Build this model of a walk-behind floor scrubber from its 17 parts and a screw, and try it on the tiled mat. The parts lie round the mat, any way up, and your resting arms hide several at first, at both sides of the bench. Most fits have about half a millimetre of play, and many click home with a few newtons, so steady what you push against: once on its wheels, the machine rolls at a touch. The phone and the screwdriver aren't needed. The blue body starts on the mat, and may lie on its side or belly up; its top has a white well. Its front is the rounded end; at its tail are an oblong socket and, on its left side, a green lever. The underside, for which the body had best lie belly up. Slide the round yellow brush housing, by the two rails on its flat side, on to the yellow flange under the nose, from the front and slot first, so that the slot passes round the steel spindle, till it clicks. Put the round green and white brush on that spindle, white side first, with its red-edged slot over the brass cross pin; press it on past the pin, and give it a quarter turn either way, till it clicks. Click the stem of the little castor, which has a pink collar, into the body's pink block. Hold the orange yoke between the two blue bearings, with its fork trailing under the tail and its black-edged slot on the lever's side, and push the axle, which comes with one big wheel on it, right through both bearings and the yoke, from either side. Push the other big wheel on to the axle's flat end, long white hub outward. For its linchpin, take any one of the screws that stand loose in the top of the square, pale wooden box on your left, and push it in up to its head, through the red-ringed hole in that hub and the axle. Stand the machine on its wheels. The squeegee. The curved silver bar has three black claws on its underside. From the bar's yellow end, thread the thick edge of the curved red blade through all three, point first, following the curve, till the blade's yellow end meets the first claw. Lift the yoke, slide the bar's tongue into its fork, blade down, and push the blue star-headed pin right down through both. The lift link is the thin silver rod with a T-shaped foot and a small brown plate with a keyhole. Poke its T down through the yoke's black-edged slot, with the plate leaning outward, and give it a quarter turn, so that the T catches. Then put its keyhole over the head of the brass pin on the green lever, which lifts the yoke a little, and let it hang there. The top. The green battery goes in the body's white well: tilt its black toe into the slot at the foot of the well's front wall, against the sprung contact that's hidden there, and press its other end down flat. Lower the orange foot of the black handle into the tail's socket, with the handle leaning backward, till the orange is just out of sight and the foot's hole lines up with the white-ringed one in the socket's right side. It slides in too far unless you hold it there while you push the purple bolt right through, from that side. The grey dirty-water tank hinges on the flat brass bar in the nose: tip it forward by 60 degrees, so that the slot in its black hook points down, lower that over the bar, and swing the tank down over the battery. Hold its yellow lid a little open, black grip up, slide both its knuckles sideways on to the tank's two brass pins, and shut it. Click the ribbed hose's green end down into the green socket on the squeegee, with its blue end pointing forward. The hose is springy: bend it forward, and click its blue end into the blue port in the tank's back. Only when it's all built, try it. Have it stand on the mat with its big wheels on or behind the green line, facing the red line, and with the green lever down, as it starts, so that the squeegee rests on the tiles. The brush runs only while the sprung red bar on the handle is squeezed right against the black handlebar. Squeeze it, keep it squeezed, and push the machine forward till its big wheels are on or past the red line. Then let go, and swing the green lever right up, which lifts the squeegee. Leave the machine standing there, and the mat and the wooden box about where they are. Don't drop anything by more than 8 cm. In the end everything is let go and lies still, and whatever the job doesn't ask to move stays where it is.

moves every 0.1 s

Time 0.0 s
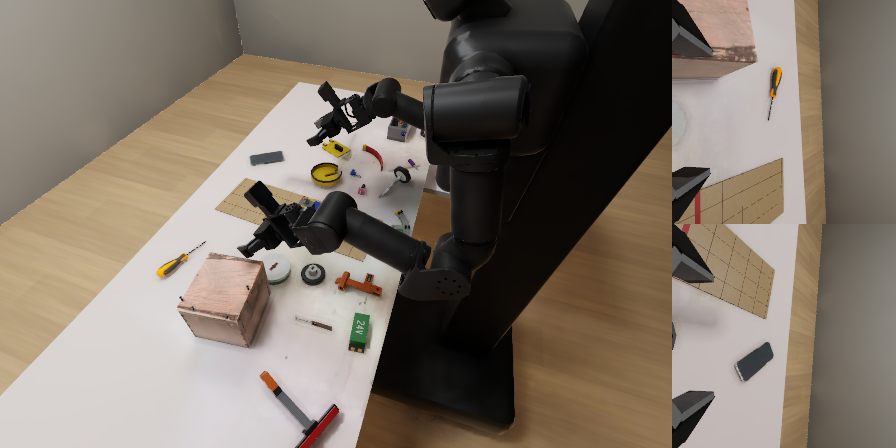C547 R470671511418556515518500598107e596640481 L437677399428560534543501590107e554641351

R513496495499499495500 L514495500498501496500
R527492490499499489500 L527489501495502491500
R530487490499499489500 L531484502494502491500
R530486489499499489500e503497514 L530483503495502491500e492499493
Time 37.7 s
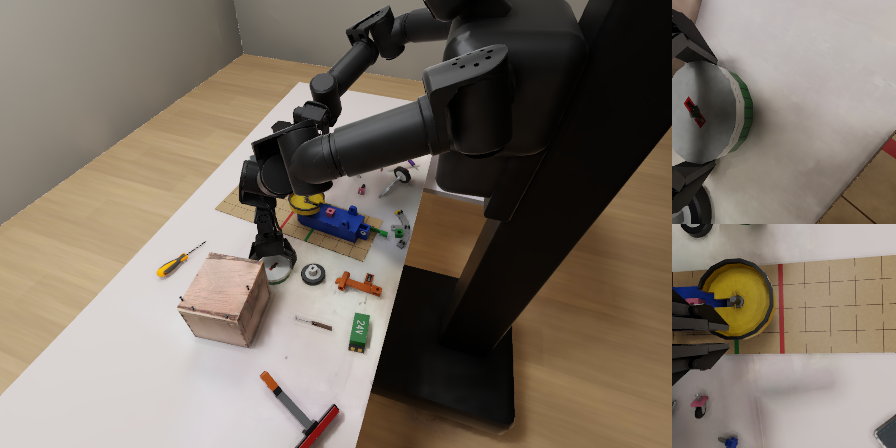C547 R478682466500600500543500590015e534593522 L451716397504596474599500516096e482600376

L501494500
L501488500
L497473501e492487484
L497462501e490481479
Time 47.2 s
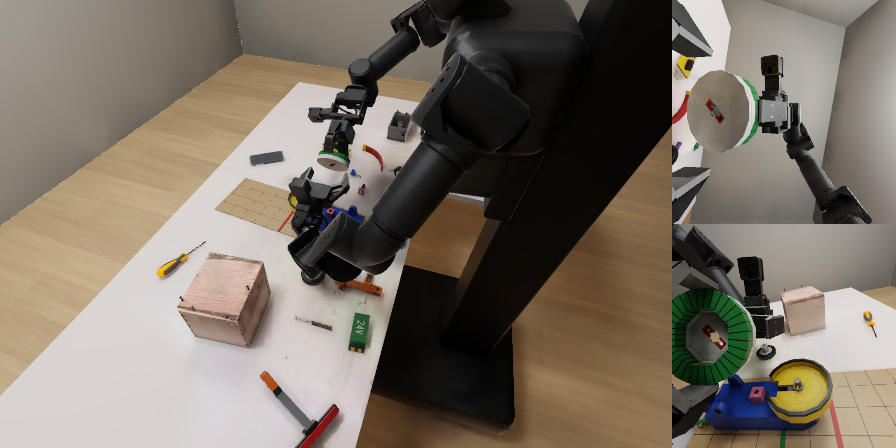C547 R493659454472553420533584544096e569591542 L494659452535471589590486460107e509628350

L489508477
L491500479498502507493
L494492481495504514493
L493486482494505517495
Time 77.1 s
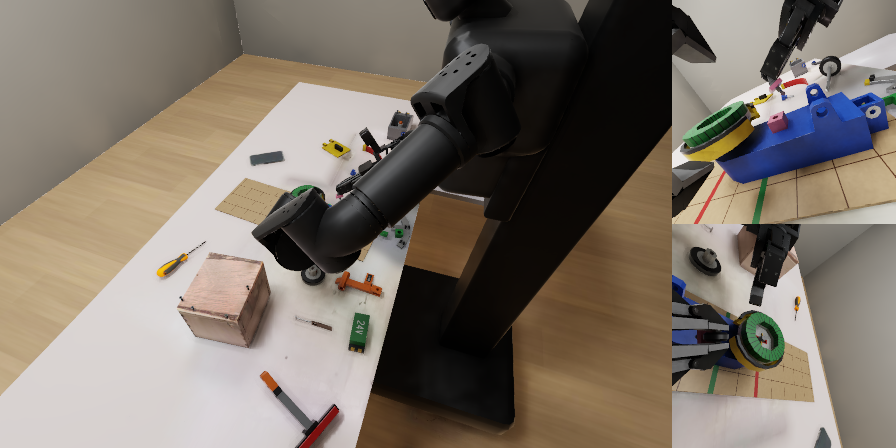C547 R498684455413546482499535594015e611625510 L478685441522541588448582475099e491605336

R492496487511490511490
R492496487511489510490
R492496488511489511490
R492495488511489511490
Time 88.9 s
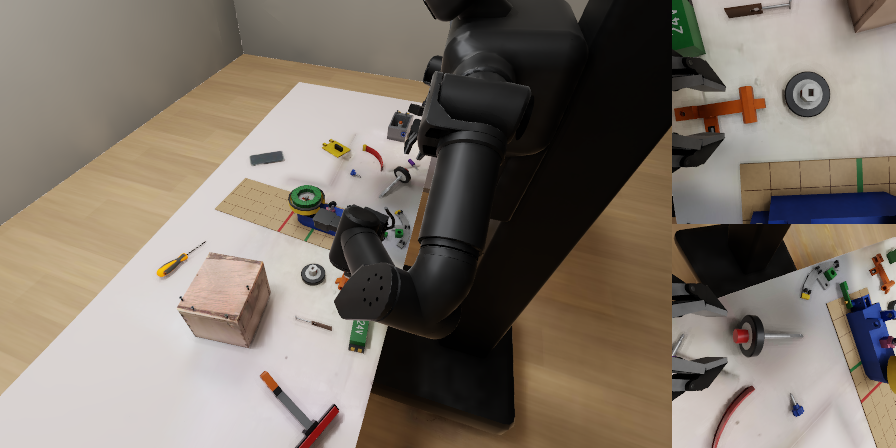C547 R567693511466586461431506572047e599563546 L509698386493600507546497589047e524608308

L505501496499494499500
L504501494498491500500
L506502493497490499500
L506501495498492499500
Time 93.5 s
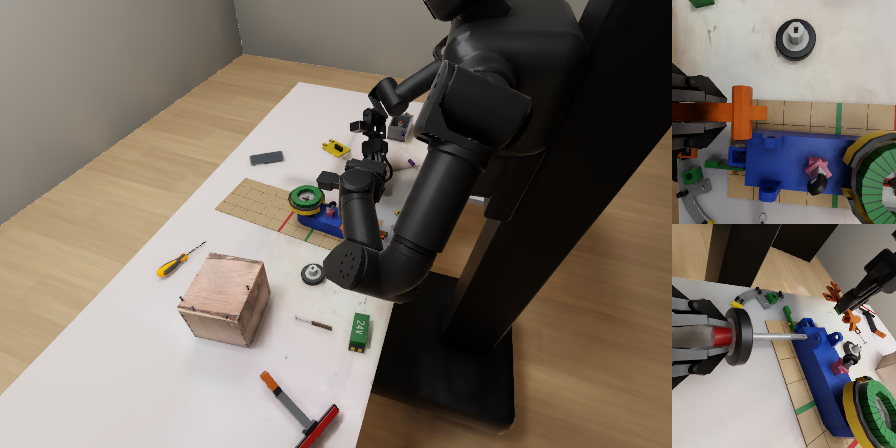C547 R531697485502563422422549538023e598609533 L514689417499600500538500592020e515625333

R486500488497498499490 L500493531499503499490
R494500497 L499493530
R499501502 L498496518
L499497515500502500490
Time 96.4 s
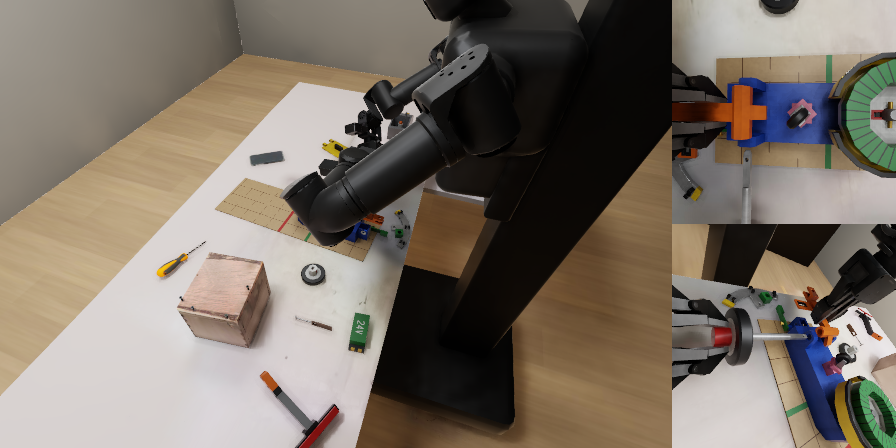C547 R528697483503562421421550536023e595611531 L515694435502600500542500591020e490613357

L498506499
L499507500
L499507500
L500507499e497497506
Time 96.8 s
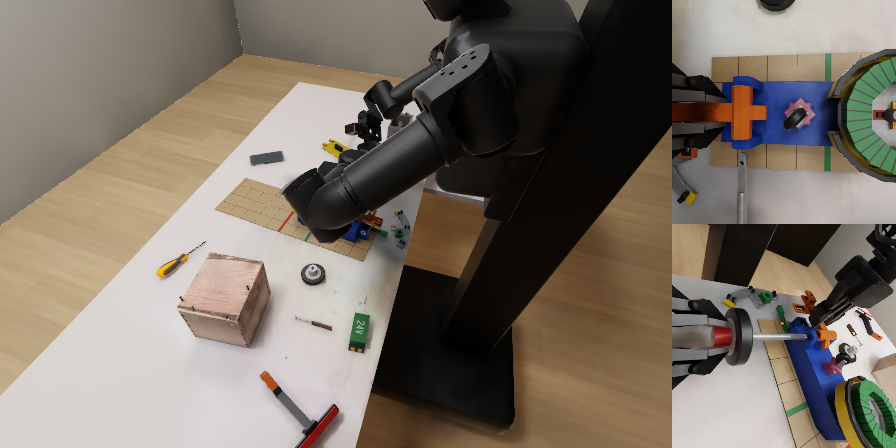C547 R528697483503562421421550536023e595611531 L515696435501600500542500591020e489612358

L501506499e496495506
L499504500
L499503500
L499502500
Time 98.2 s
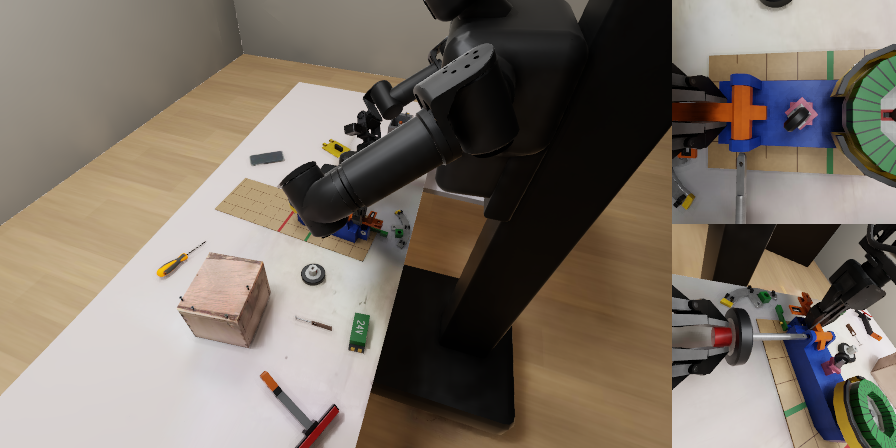C547 R528697483503561421421550536023e594612531 L515698434501600499542500591020e488610360

R499500496
R498499496
R498499496
R498500496
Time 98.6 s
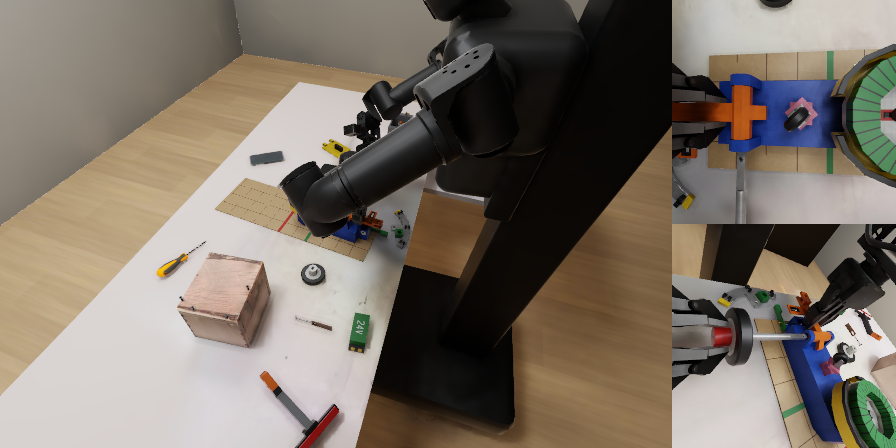C547 R527697481503562421422550536023e594612531 L515698434501600499542500591020e488610360

R498500495
R498500496
R498499496
R498499496
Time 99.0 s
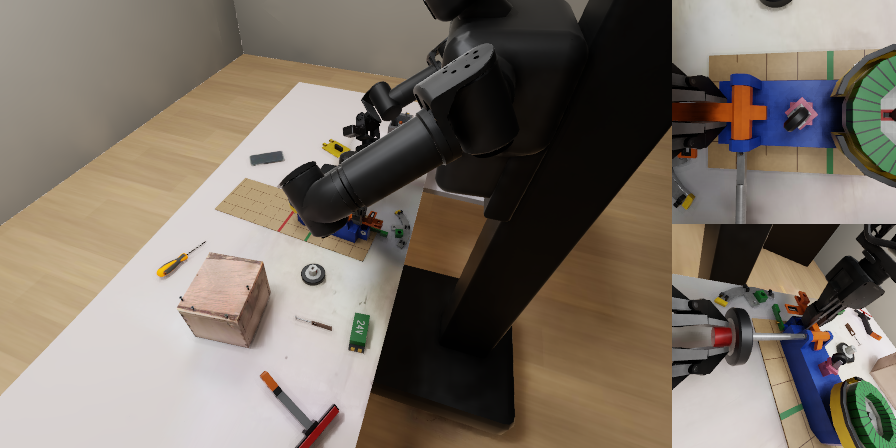C547 R526697480503562421422550536023e594613530 L515698434501600499542500591020e488610360

R498499495
R498500495
R498500496
R498500496
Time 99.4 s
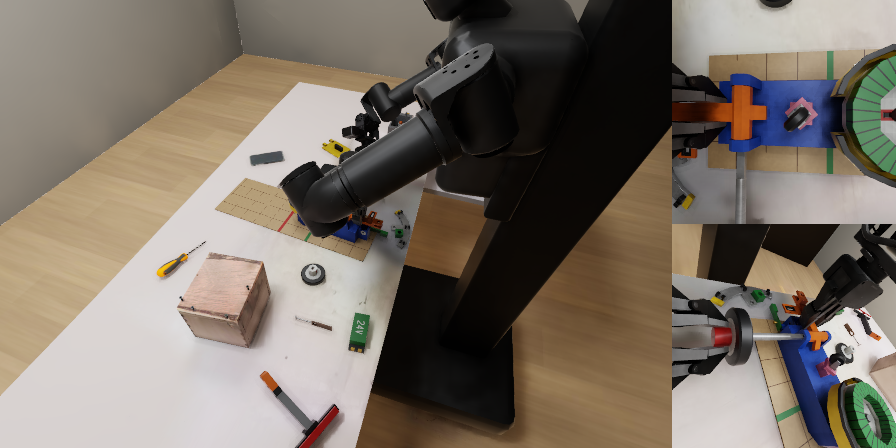C547 R526697478503561421422550536023e593613530 L515698434501600499542500591020e488610360

R498499496
R498499496
R499499497
hold
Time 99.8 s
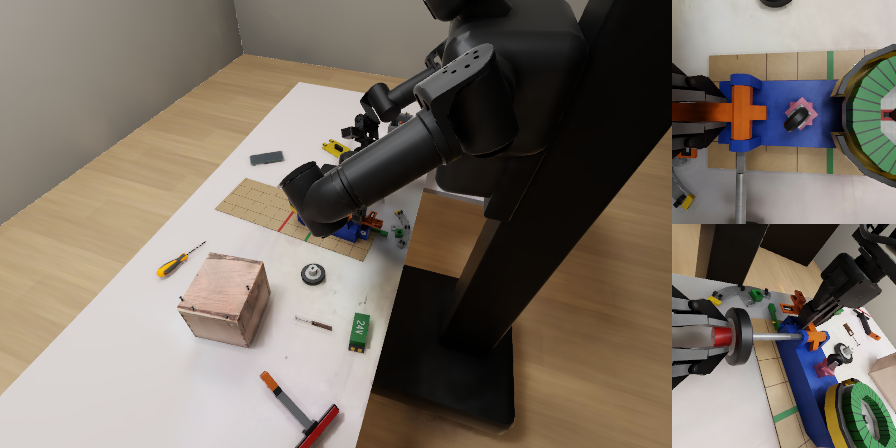C547 R525697477503562421421550536023e593614530 L515698434501600499542500591020e488610360

hold
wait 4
R498501497
R497501493
R496500491
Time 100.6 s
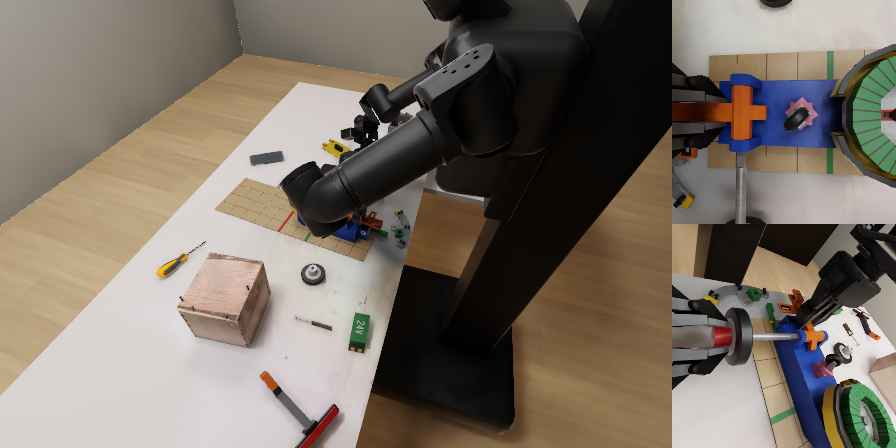C547 R524697476503562421422550536023e592614529 L515698434501600499542500591020e488610360

R496500491
R497500494
R498500495
R497501494
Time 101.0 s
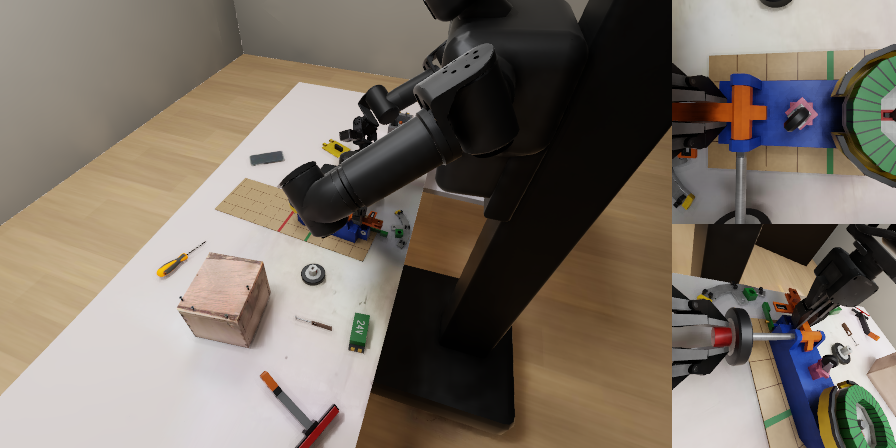C547 R523697473503562421422550536023e592615529 L515698434501600499542500591020e488610360

R497500494
R498500496
R499500497
R498500496
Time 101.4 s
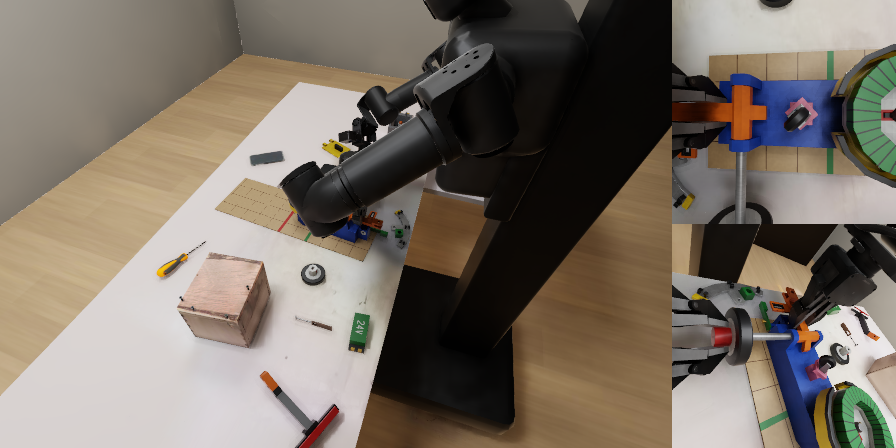C547 R523697471503562421422550536023e591616528 L515698434501600499542500591020e488610360

R498500496
R499500498
hold
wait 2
R499500497
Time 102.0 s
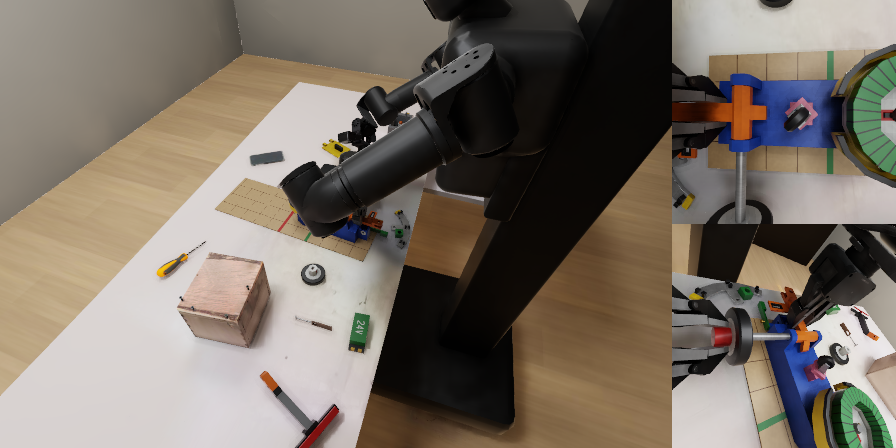C547 R522697471503562421421550536023e591616528 L515698434501600499542500591020e488610360

R498499494
R498499495
R498499496
R498499496
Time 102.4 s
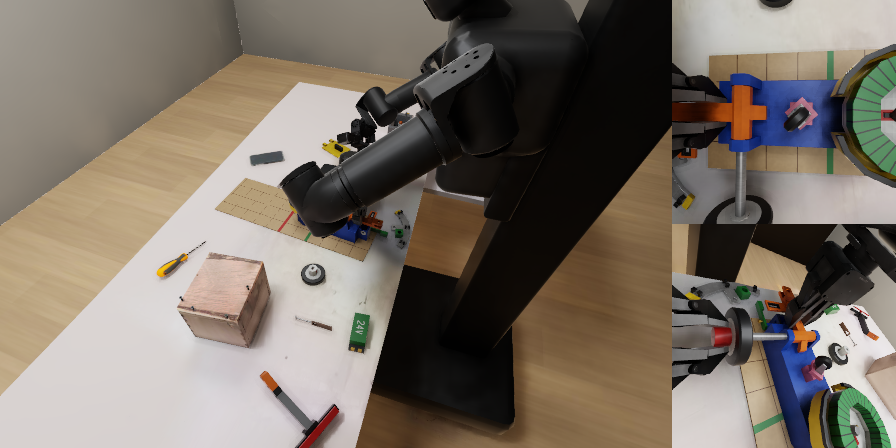C547 R522697469503562421422550536023e590617527 L515698434501600499542500591020e488610360

R498499496
R498500496
R499500497
hold
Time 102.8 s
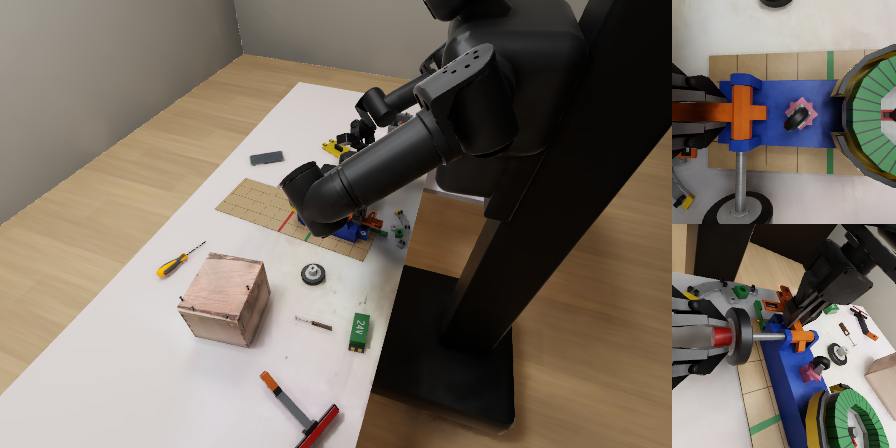C547 R521697468503562421421550536023e590617527 L515698434501600499542500591020e488610360

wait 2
R498499496
R496499492
R495500489
R496500489
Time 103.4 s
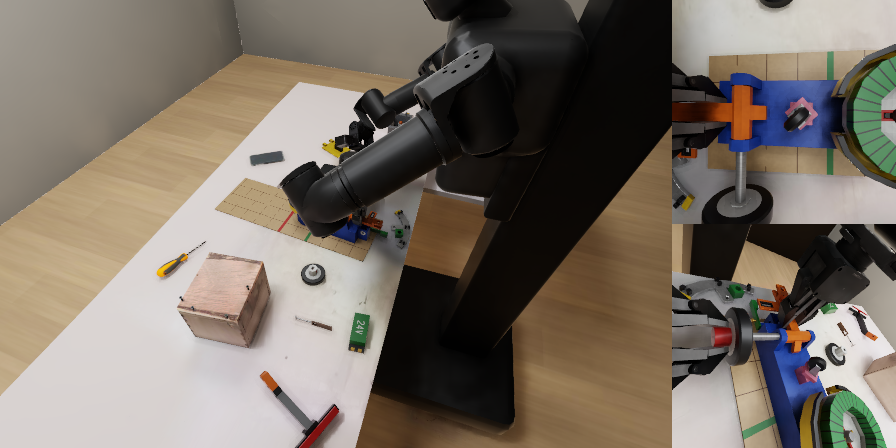C547 R520697465503562421422550536023e589619526 L515698434501600499542500591020e488610360

R496499490
R496499490
R495499489
R495499489
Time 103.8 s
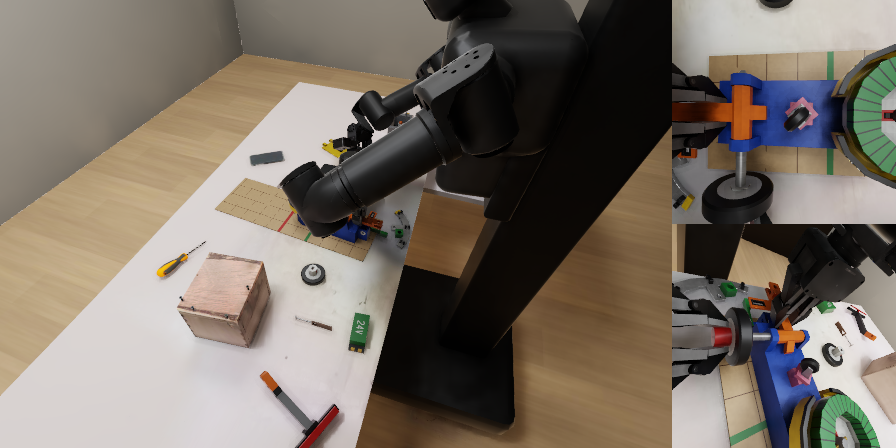C547 R518697461503562421422550536023e587620524 L515698434501600499542500591020e488610360

R495499489
R496500490
R498500493
R498499494
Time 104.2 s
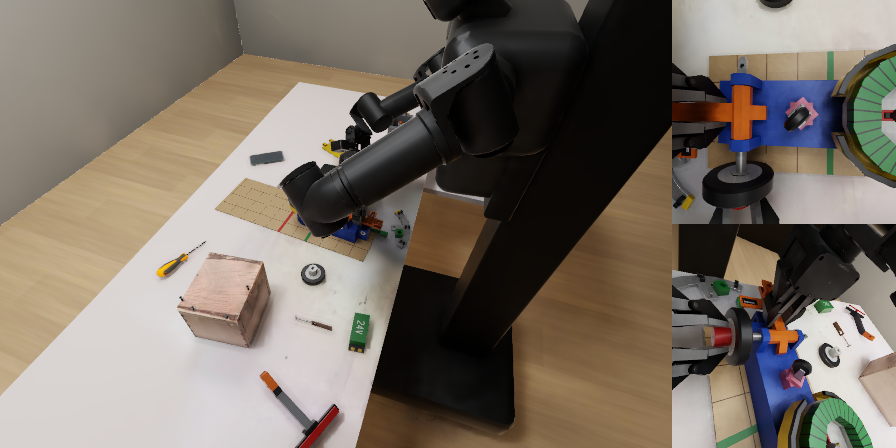C547 R517697458503562421421550536023e586621523 L515698434501600499542500591020e488610360

R498499493
R497500492
R498500494
R499500496
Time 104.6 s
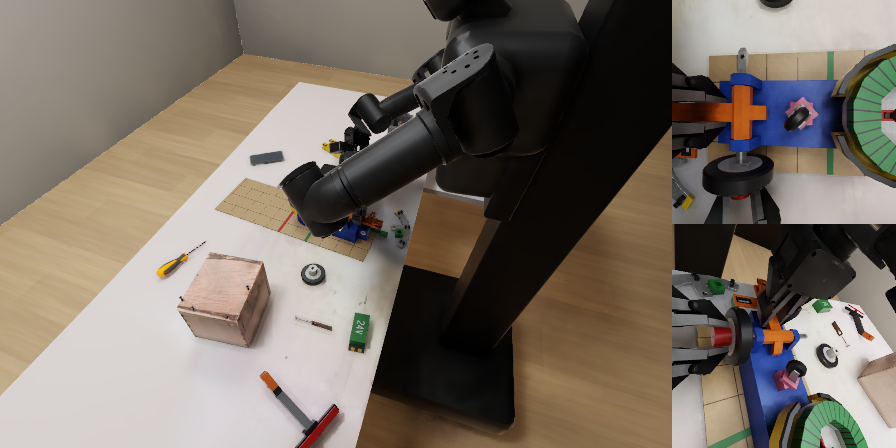C547 R516697456503562421421550536023e585622522 L515698434501600499542500591020e488610360

R499500496
R499500496
R499500497
hold
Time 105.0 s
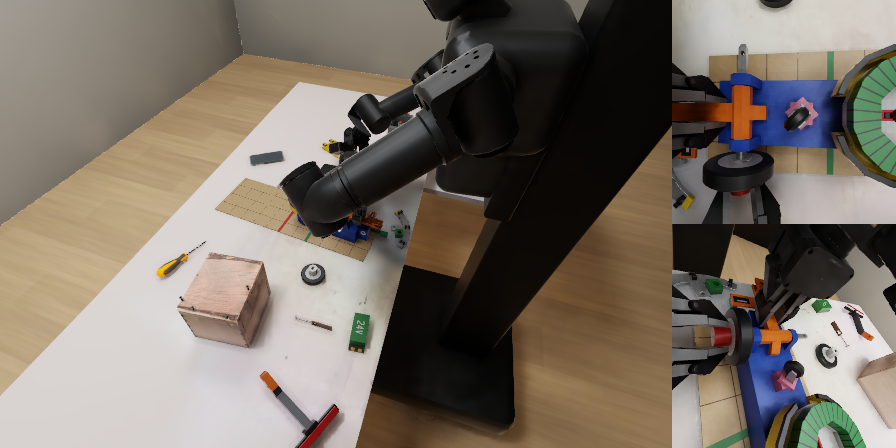C547 R515697456503562421421550536023e584623522 L515698434501600499542500591020e488610360

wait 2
R499500497
R498501495
R498501495
R499501497
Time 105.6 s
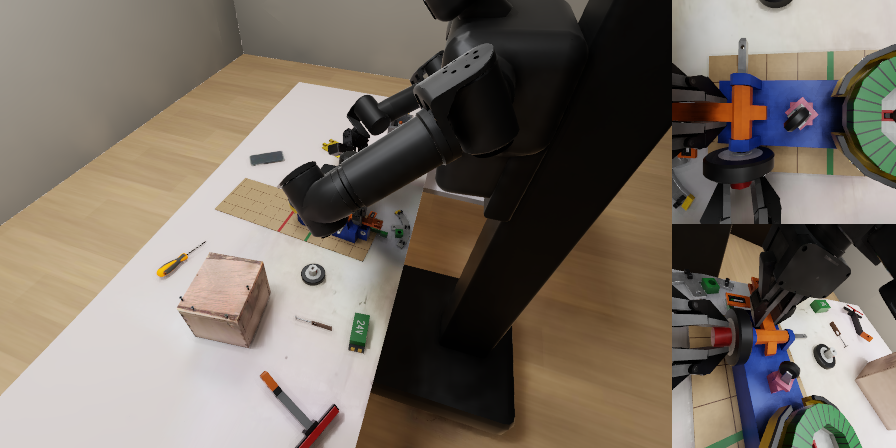C547 R514697454503561421421550536023e584623521 L515698434501600499542500591020e488610360

R499501497
R499501497
hold
hold
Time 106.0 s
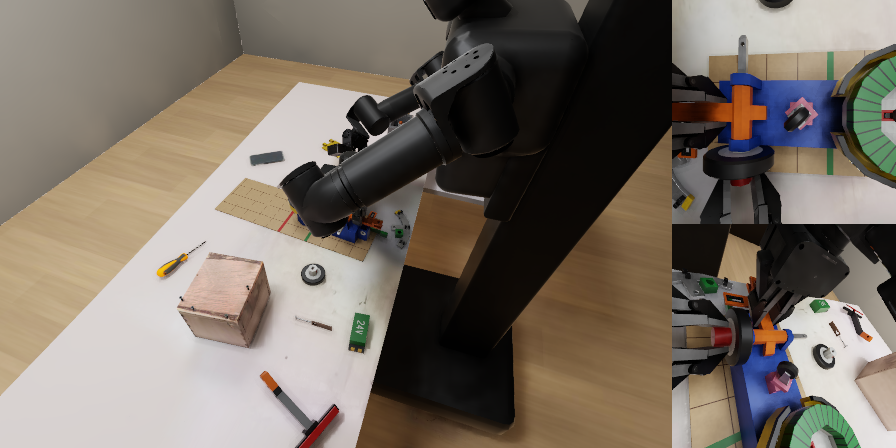C547 R514697453503561421421550536023e583623521 L515698434501600499542500591020e488610360

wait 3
L500500500
L500501500501501503490
L500502500503501507490
L501503500504500508490
L501503500504500508490
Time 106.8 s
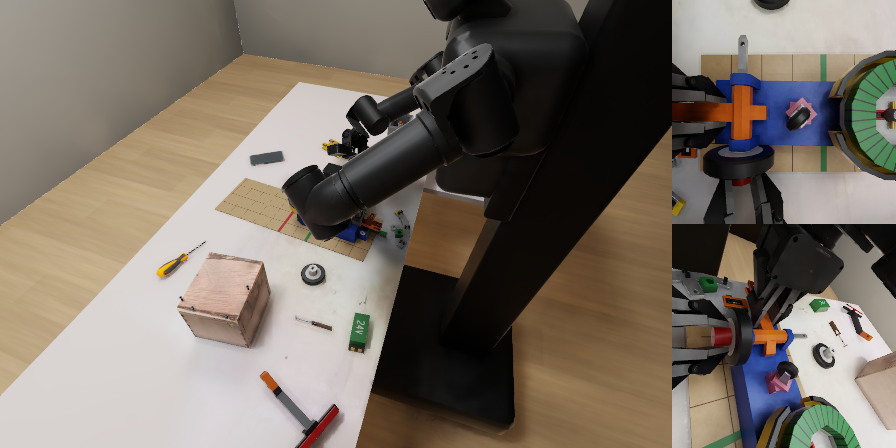C547 R514697453503562421421550536023e583624521 L514699434491600503542501591020e489611359

L501503500504500508490e501501502
L501503500504500508490e501501503
L501502499502501505490
hold
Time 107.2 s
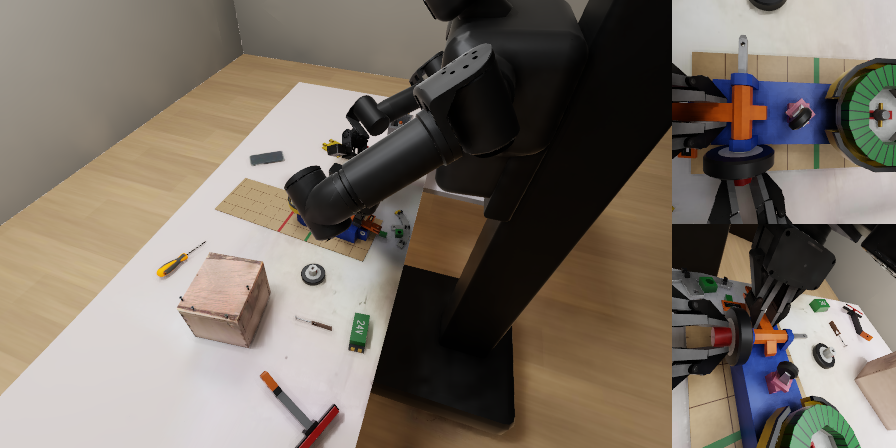C547 R514697453503562421421550536023e583624521 L514700434483598508542501591020e489612359

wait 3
L500500500
L500500500500500500514
L500500500500500500510
L500500500500500500508
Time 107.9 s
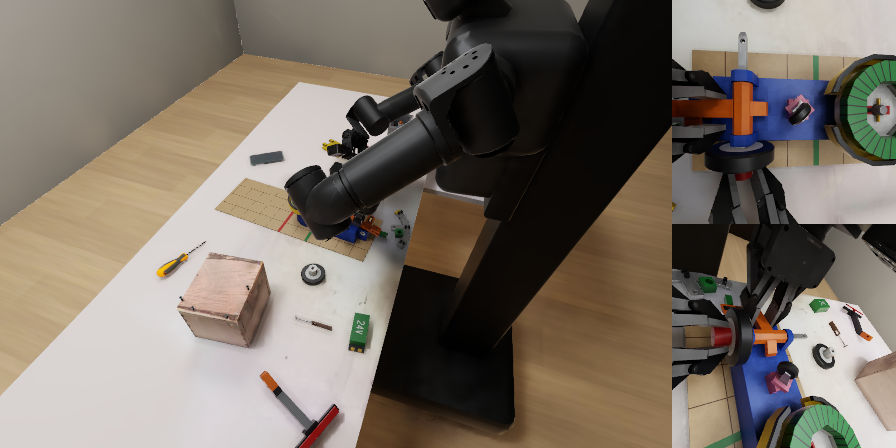C547 R514697453503562421421550536023e583624520 L514699435482598508543500590028e489612360

L499502497
L499502497
L499502497
L500494497
L502486497
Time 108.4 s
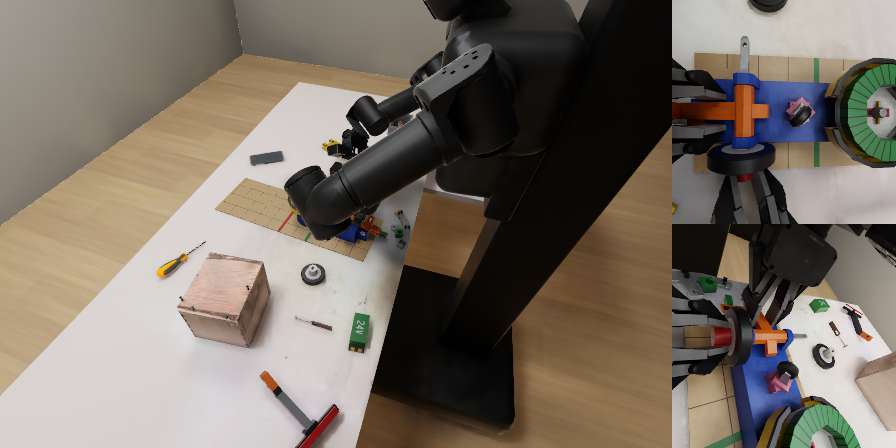C547 R514697453503561421421550536023e583624520 L515698434482598508542501591029e489611359

L504472498
L506462497
L494477490499500497521e488479490
L481496482498501494521e487475483
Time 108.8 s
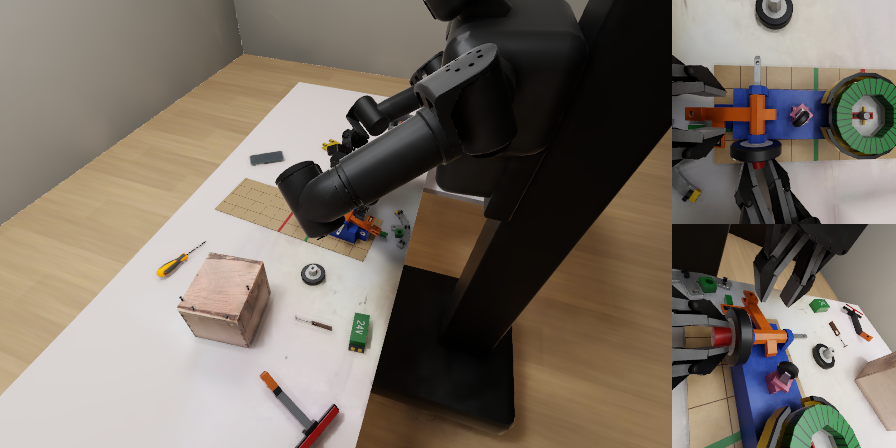C547 R514697453503561421421550536023e583624520 L515688431486599507543500590041e486606355

L471503476496501494514
L472504476496500494500
L471503479497500495500
L472503478496500494500
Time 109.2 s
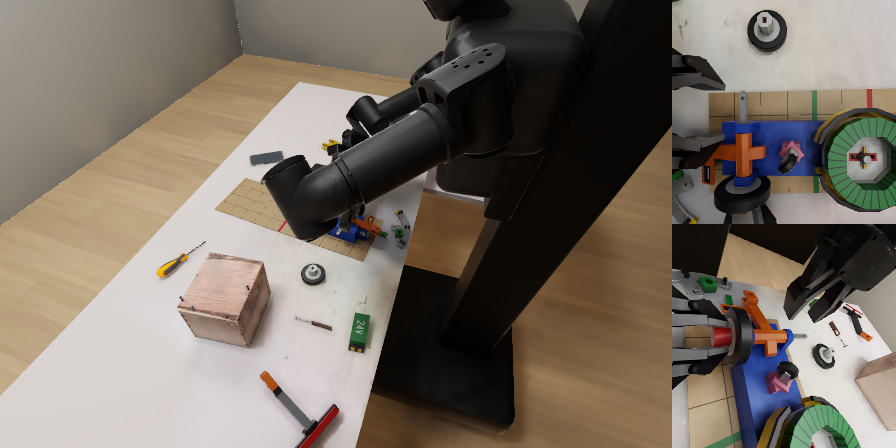C547 R514697453503561421421550536023e583624520 L505690421497600502544500590050e483597347

L472503478496500494500
L471503478497500494500
L472503477497500494500
L472504476496500494500
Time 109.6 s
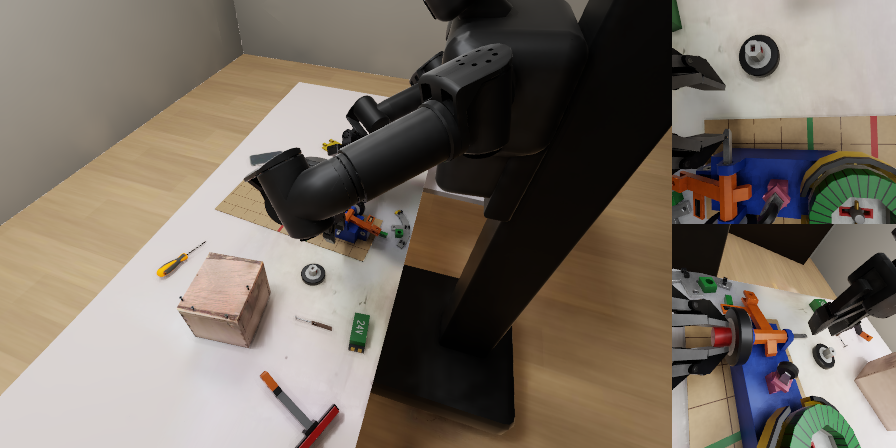C547 R514697453503561421421550536023e583624520 L495692412507600497545500589050e482592343

L473504477496500494500
L472504477496500494500e500496496
L482502486498500497500e501500497
L486502489499499497500
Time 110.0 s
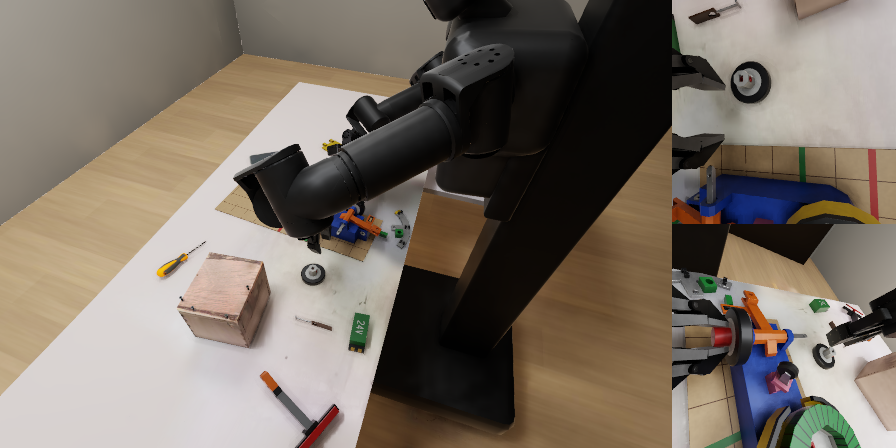C547 R514697453503561421421550536023e583624520 L486694404514599493546500589050e482589342

L487503486498500495500
L483502486497500497500
L490501493
L493501494499500498500
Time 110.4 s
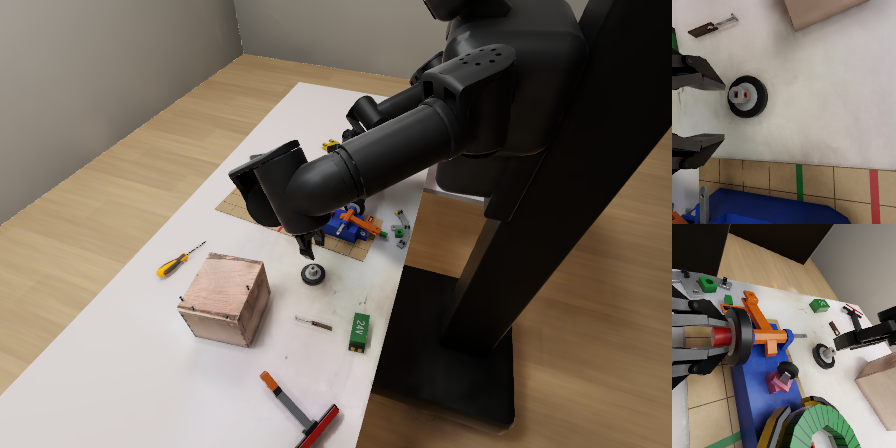C547 R514697453503561421421550536023e583624520 L482695400518598490546500589050e481589343

L493501493499500497500
L491500493
L493500495499500498500
L494500495
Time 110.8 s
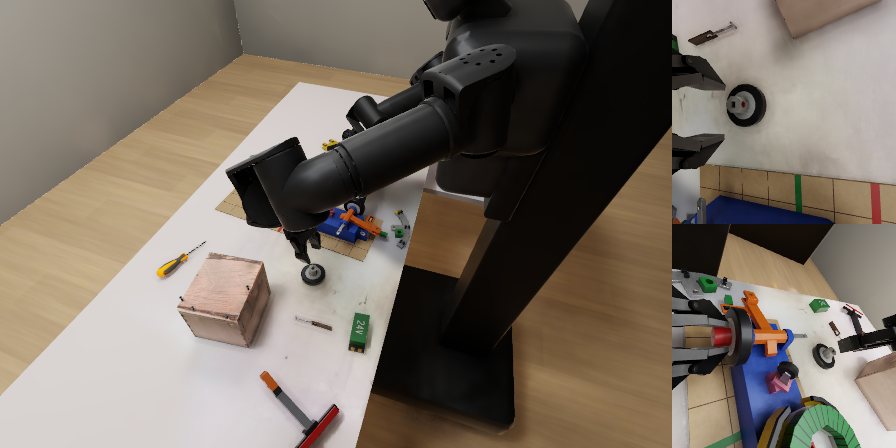C547 R514697453503561421421550536023e583624520 L479695397521597489546500589050e480588344

L494500496499500499500
L495501495499500498500
L496500496
L497500498
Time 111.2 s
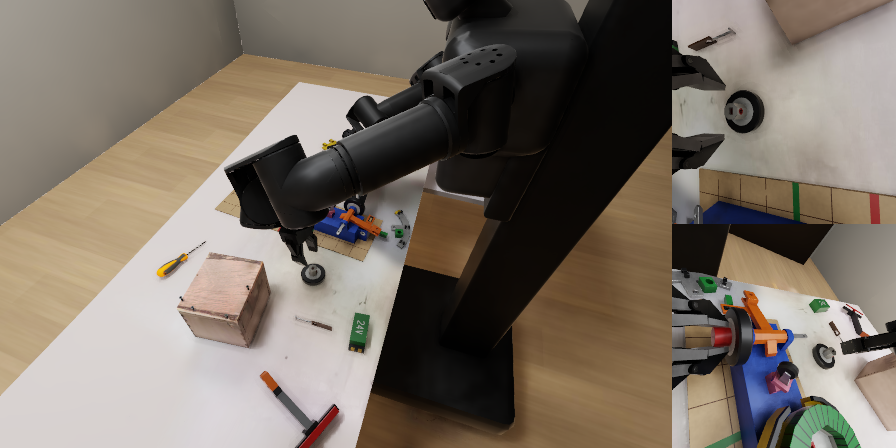C547 R514697453503561421421550536023e583624520 L477695395523597488546500589050e480588345

hold
hold
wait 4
L503513498
L507527496500499500500
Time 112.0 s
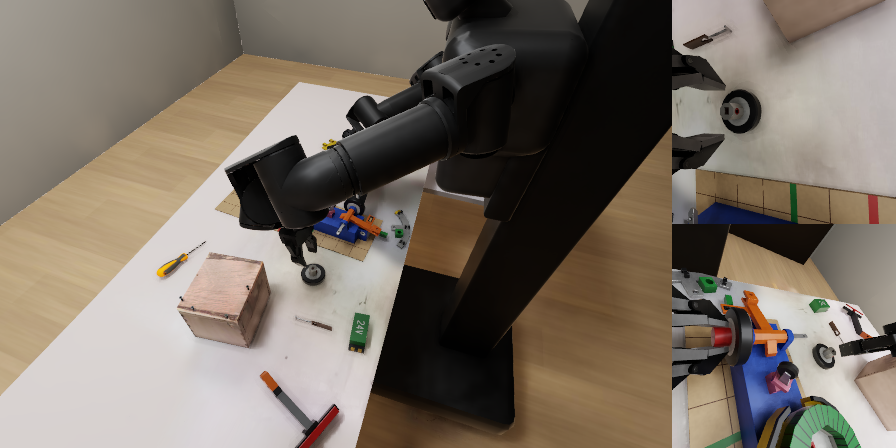C547 R514697453503561421421550536023e583624520 L477698395523597489546500589050e480590346

L510529494
L508524495
L505520497
L505518497
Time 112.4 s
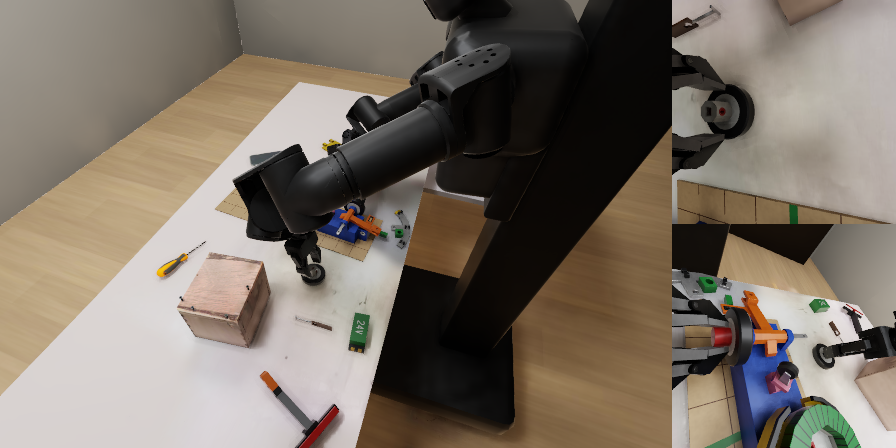C547 R514697453503561421421550536023e583624520 L480708394523597488545500589050e482594348

L504511497
L502504498e503505497
L500501499500499501460
L500501500500499500460
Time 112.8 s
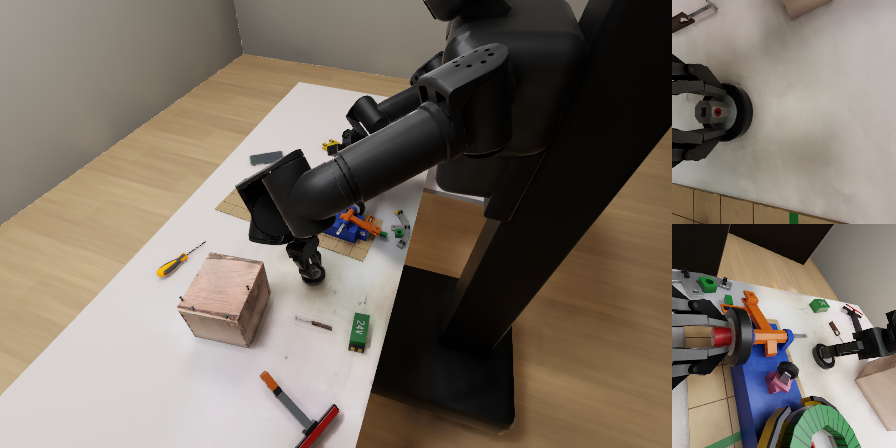C547 R514697453503561421421550536023e583624520 L480709393523597488545500590031e482596347

L501501500500500500463
L501500500500500500477
L501500500500500500477
L500501499500500500477
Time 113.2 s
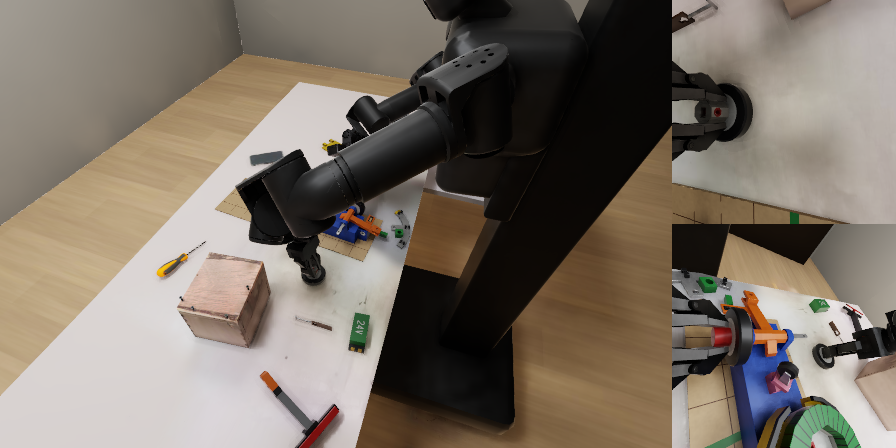C547 R514697453503561421421550536023e583624520 L480709394523597488545500589024e482596347

L500495500
L500489500
L499474500
L498463500
